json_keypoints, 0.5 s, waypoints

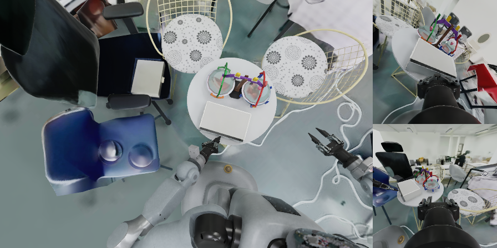R 415 -238 198, 62 60 -50, 69 -72 -1, 44. L 315 165 60, 67 -47 -58, -7 -81 58, 0. Camera 221 327 1141, 12 2 -99, 20 -98 0
{"right": {"points": [340.8, -310.7, 257.9, 393.0, -215.2, 198.0, 437.6, -261.4, 197.6]}, "left": {"points": [234.8, 220.9, 129.6, 314.2, 156.4, 66.1, 315.7, 172.7, 54.6]}}

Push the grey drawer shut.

{"right": {"points": [340.8, -310.7, 257.9, 392.8, -214.9, 198.0, 437.8, -261.6, 197.6]}, "left": {"points": [247.7, 220.7, 128.5, 326.9, 156.3, 64.7, 328.3, 172.6, 53.2]}}
